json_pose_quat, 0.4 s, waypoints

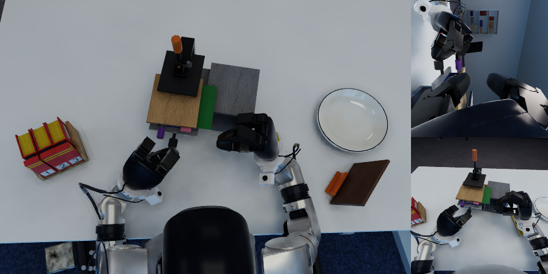R 248 -38 186, 9 100 0, -1 0 100, 21, tips -12 70 128, -13 99 126, -49 43 59. L 262 72 96, 77 -58 -27, -16 -59 79, 0, tips 3 79 121, 5 85 127, 46 40 57. Camera 1 0 849, 36 -1 -93, -2 -100 0
{"right": {"position": [0.248, -0.038, 0.186], "rotation": [0.034, 0.030, 0.706, 0.707], "gripper": 0.021, "thumb": [-0.012, 0.070, 0.128], "index": [-0.013, 0.099, 0.126], "middle": [-0.049, 0.043, 0.059]}, "left": {"position": [0.262, 0.072, 0.096], "rotation": [0.435, 0.787, 0.129, 0.419], "gripper": 0.000, "thumb": [0.003, 0.079, 0.121], "index": [0.005, 0.085, 0.127], "middle": [0.046, 0.040, 0.057]}}

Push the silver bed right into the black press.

{"right": {"position": [0.248, -0.037, 0.186], "gripper": 0.027}, "left": {"position": [0.309, 0.064, 0.093], "rotation": [0.432, 0.788, 0.135, 0.417]}}
